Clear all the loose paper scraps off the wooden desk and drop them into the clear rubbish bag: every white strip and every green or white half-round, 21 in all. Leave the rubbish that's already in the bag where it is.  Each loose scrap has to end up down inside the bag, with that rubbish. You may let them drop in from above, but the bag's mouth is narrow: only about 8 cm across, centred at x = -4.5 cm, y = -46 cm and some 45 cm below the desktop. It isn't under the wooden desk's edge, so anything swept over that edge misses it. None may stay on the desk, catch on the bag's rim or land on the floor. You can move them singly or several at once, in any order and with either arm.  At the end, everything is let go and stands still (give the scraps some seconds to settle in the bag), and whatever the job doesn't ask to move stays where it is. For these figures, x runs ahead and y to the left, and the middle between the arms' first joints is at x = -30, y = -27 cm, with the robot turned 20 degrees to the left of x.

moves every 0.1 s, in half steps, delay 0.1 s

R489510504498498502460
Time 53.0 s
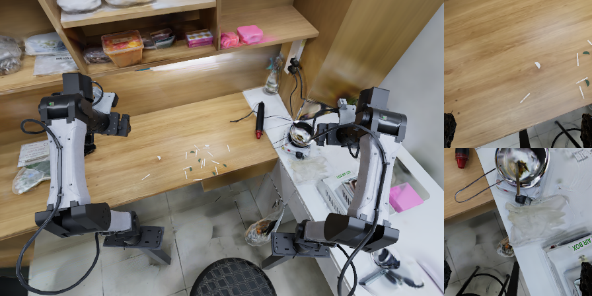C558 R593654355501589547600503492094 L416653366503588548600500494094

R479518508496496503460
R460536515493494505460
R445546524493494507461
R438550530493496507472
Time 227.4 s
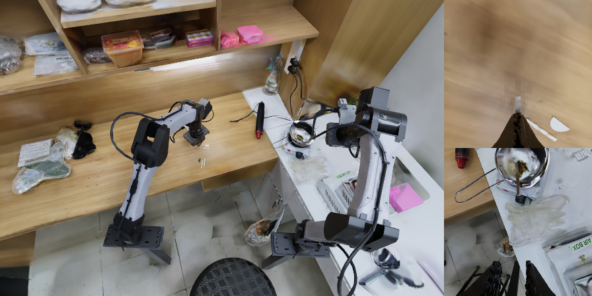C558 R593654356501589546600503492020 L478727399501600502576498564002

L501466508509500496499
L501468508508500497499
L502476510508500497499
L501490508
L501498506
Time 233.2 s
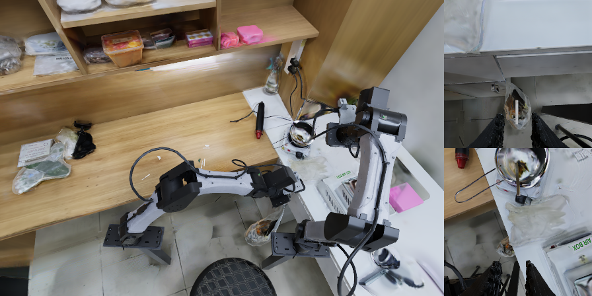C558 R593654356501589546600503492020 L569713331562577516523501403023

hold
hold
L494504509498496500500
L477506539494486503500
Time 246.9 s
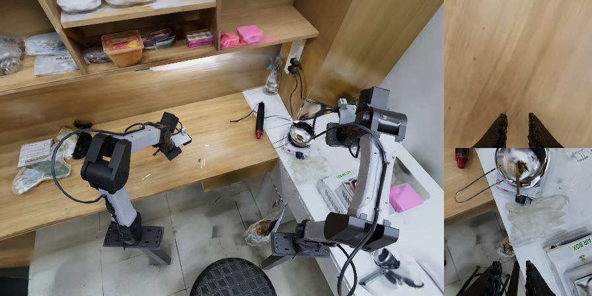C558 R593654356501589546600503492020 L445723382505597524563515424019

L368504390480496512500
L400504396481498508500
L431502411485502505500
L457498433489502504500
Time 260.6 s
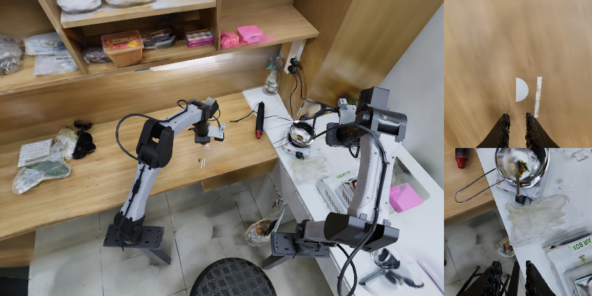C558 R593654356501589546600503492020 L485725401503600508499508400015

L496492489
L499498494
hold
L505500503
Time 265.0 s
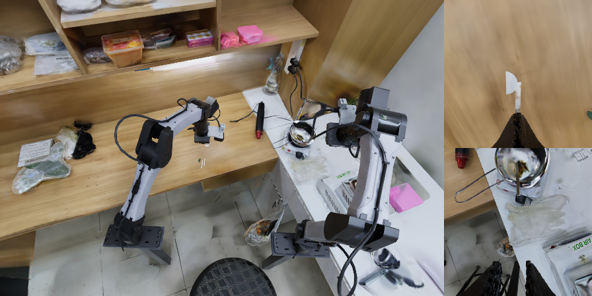C558 R593654356501589546600503492020 L485722399503600506498506400002

hold
L498508498
L498508498
L498506500
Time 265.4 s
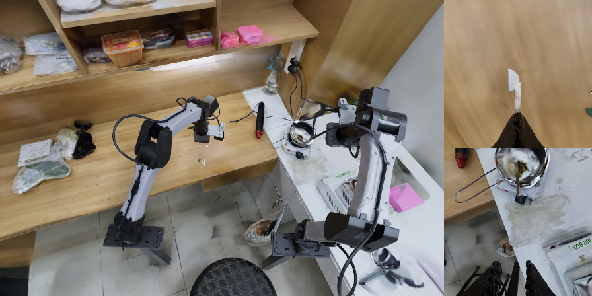C558 R593654356501589546600503492020 L485722399503600506498506400002

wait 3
L514502497502502500499
L556502484506506497499
L615502463511512492499
L682502430516518485499
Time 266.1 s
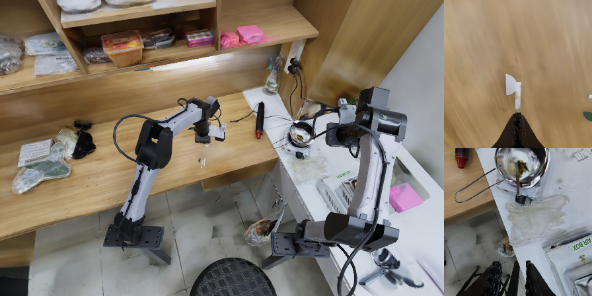C558 R593654356501589546600503492020 L491722397505600508494508400002

L733502394518522476499
L757500361519520470499
L757498335516518465499
L672502393509506472499
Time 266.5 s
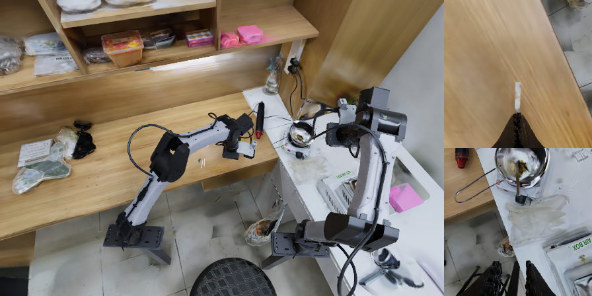C558 R593654356501589546600503492020 L530721372519597514475518405002

L662502385505504471500
L653506370501502469499
L658508343498506468500
L642514330497510470500
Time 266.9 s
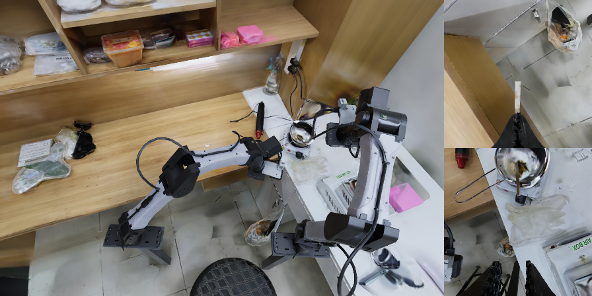C558 R593654356501589546600503492020 L553717349534593514470525408002

L605518371496506478499
L560520448495494485499
L528526511497486492500
L518530533497484494500
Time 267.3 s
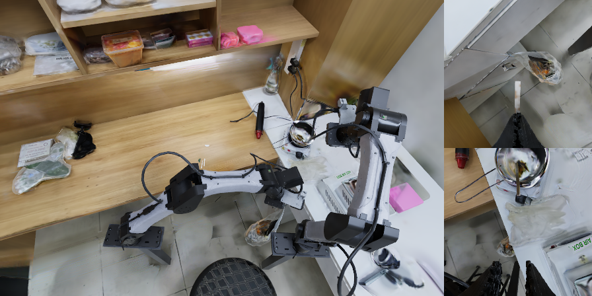C558 R593654356501589546600503492020 L565715329543590510465527411002

L515532526497488496499
L517532517498490498500
L514534512498492498500
L512528512498494500500
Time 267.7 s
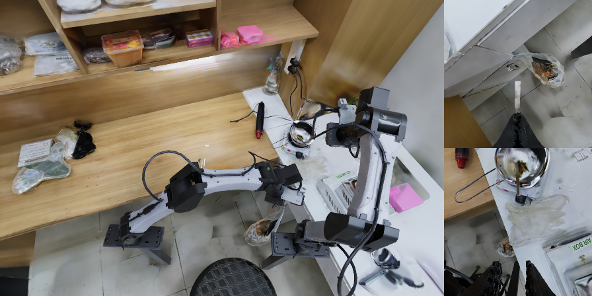C558 R593654356501589546600503492020 L565718331543589511468527409002

L508512511
L508496509
L505490505
L504492501
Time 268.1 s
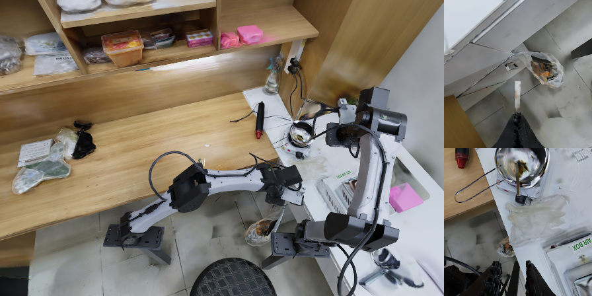C558 R593654356501589546600503492020 L566720332543589511470526408002

L502496500
hold
hold
L496504499
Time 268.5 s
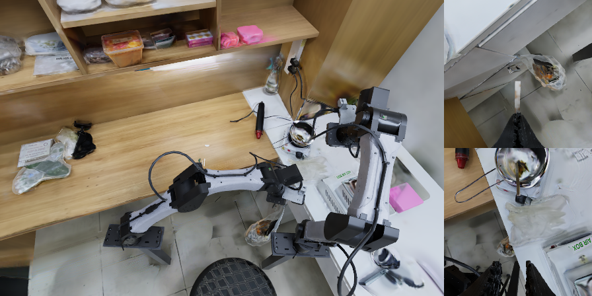C558 R593654356501589546600503492020 L567719332544589511470527408002

L495504497
L495504497
L495504497
L495504497
L496504499
L495504497
L495504497500500502523
L496504499500500502523
L496504499500500502515
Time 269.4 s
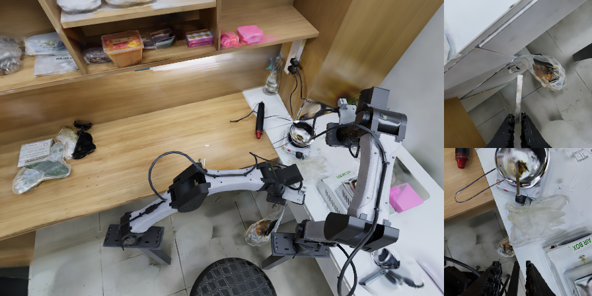C558 R593654356501589546600503492020 L567719332544589511470527408023

L497504496
L497504496
L497504496
L496502499
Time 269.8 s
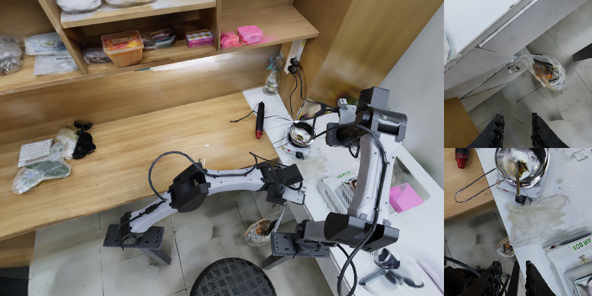C558 R593654356501589546600503492020 L567719332544589511470527408023

L496502499
hold
hold
L490498510
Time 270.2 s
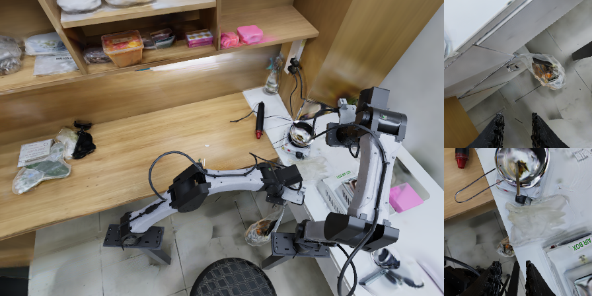C558 R593654356501589546600503492020 L567720332544589511470526408023

L479498520498498502500
L462494537499494504500
L454476557503492504500
L444466569503490504500
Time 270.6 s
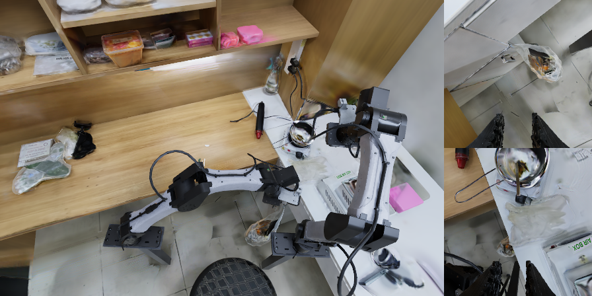C558 R593654356501589546600503492020 L561726335537592511471522407023

L442450572504492501500
L443438567504494499500
L442440563504496499500
L440448562505496503500
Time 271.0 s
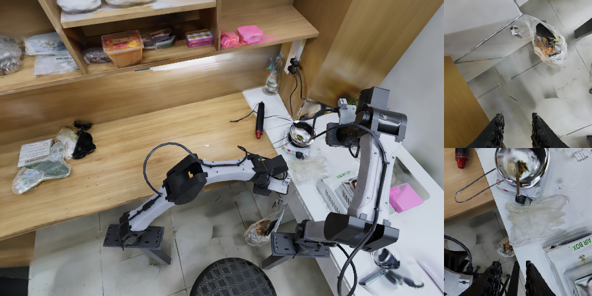C558 R593654356501589546600503492020 L551725346532594513476521405023

L436456561503496506500
L434460559503496506500
L431462557501496506500
L432460559501496506500
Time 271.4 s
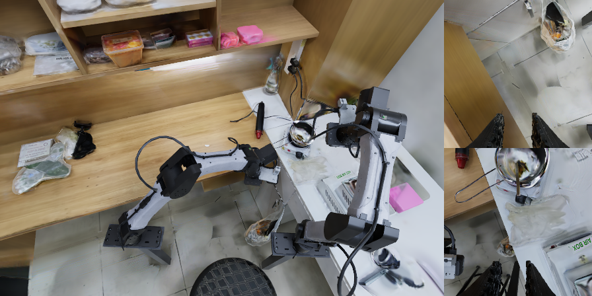C558 R593654356501589546600503492020 L541725356526595513480519404023

L434458561501496506500
L432460559501498508500
L431462555501498508500
L431462555501498508500
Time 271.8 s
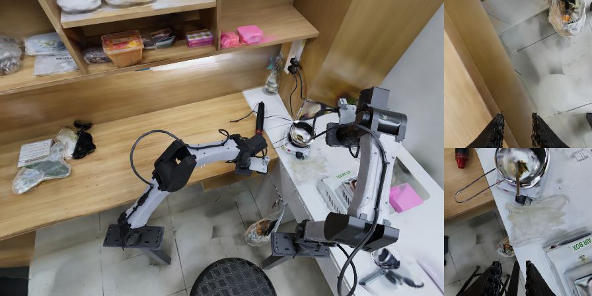C558 R593654356501589546600503492020 L531726366521597514484518403023

L430462553499498508500
L429462556499498508500
L429462556499496506500
L434460559499498506500
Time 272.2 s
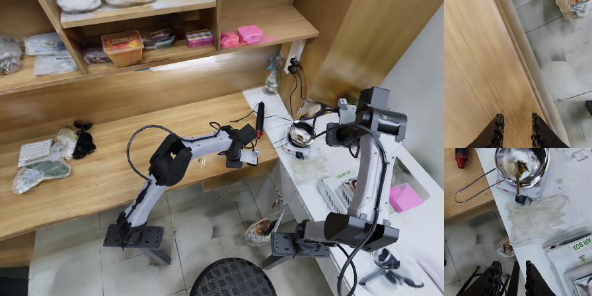C558 R593654356501589546600503492020 L520726375515598513488514402023

L435462559499498506500
L438462560499498506500
L437472558497498507500
L433482557494498509500
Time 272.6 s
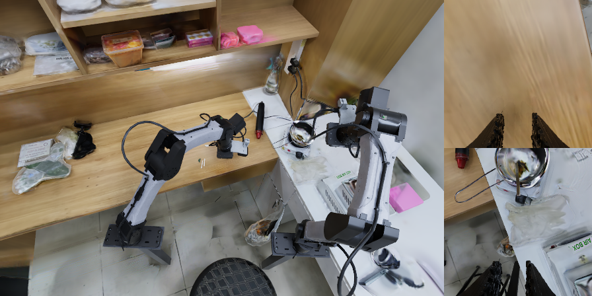C558 R593654356501589546600503492020 L510723385512598513493514401023

L431496555492498512500
L432508549490498512500
L435514536488500512500
L448510526488500512500
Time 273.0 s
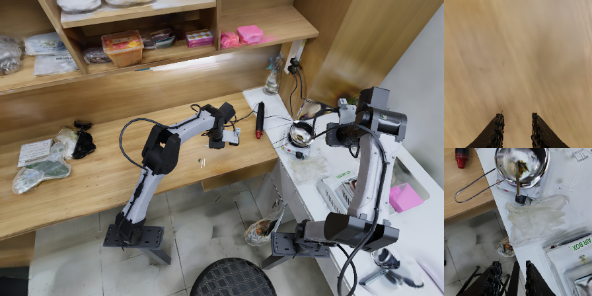C558 R593654356501589546600503492020 L500723395509599512497512401023

L459504522490502510500
L464502517491502508500
L468504512491502508500
L469504510491502508500
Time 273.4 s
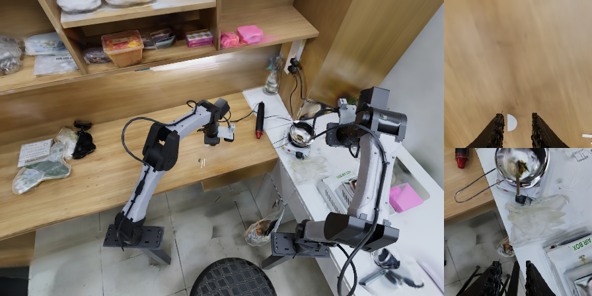C558 R593654356501589546600503492020 L496723399506599510498510400023

L473504509491502506500
L475504507491502506500
L474504505493502505500
L475504507493502505500
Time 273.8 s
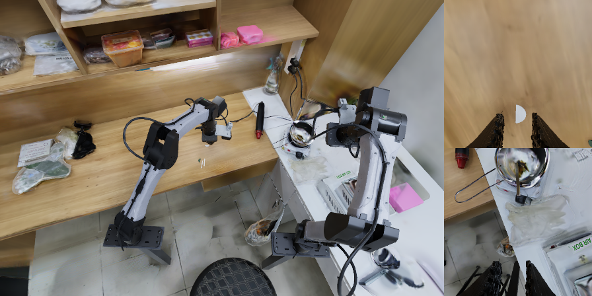C558 R593654356501589546600503492020 L493723402505599509499509400023

L476504504493502505500
L482504501493504505500
L485504497495504505500
L487502496495504505500
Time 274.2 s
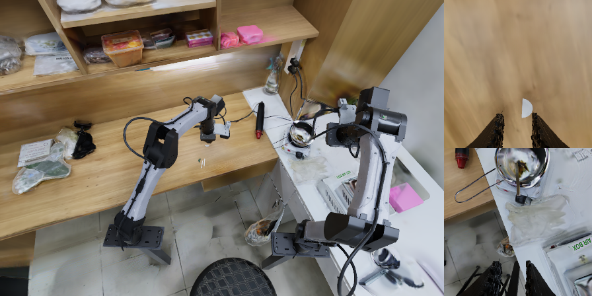C558 R593654356501589546600503492020 L492723403505600508499508400023

L489502496495504505500
L489502496494504503500
L491502496494502503500
L491502498
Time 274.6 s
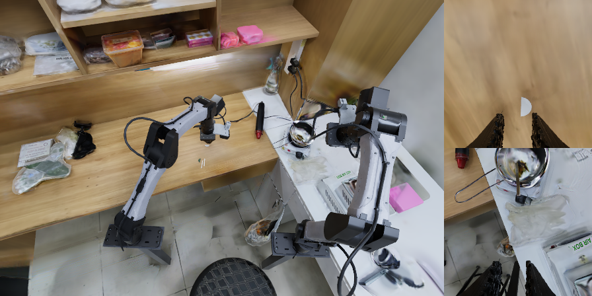C558 R593654356501589546600503492020 L491723402504600506498506400023

L496502499
hold
hold
hold
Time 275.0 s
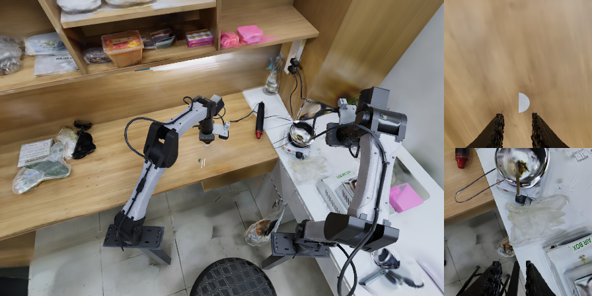C558 R593654356501589546600503492020 L490724402503600505498505400023

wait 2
L500518498498500502500
L497538494493500505500
L494548491491500506500
L494548491491500506500
L494536491493500505500
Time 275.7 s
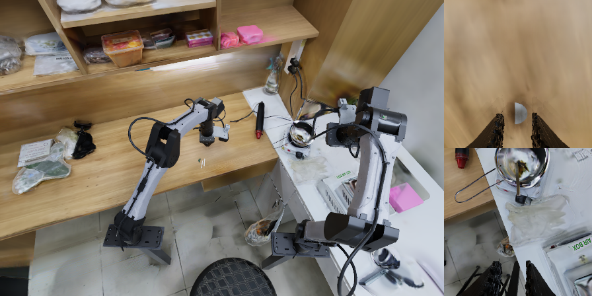C558 R593654356501589546600503492020 L490730401500600501498501400023

L496530491494500503500
L496530491494500503500
L494536489493500505500
L494542487493500505500
L492548487491500506500
L491550485491500506493
L491552485489500506493
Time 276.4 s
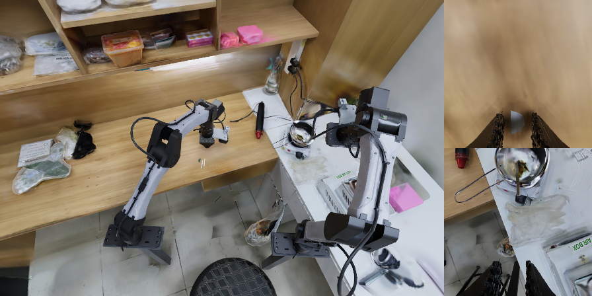C558 R593654356501589546600503492020 L490731401500600501498501400021

L491552483489500506489
L490552481489500506493
L490554481489500506487
L490554479487500506491
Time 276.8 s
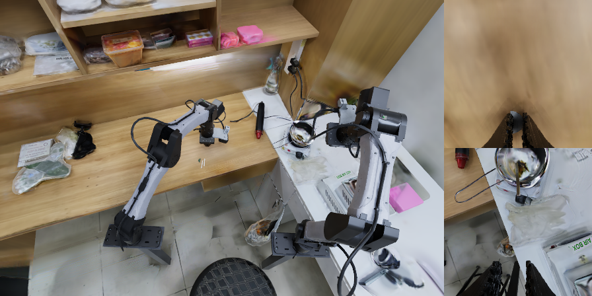C558 R593654356501589546600503492020 L490731401500600501498501400008

L495532485492500503493
L496512491496500501493
L501492494500500498493
L502470500505500495493
L505450503509500494493
L507430507513500492493
L507432507513500492493
L507436505513500492493
L507440505511500492493
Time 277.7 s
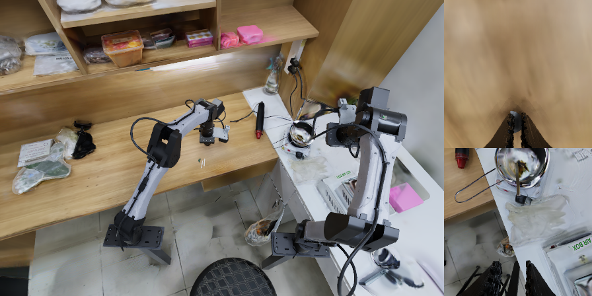C558 R593654356501589546600503492020 L490729402500600502498502400008

L505448503509500492493
L504454501509500494493
L504454501509500494493
L505458503507500495493
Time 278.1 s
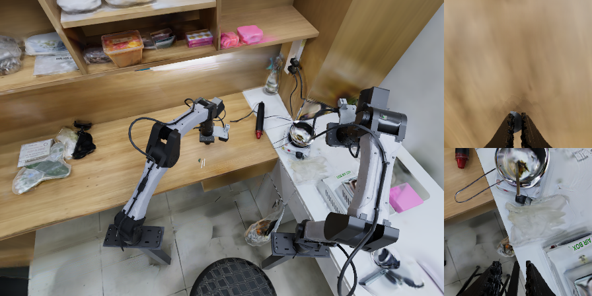C558 R593654356501589546600503492020 L490727402501600503498503400008

L507468505507500495493
L505484503
L504496501
L504504499
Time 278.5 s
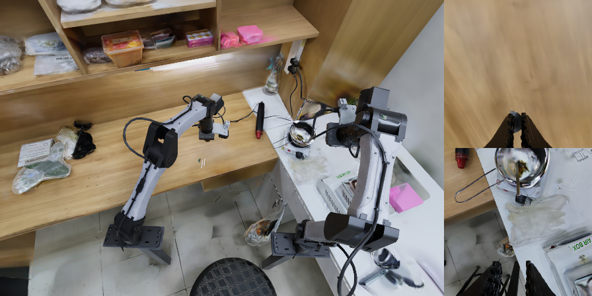C558 R593654356501589546600503492020 L490722402503600506498506400008

L504504499
L502504500
L502504502
L502504502
L502502502
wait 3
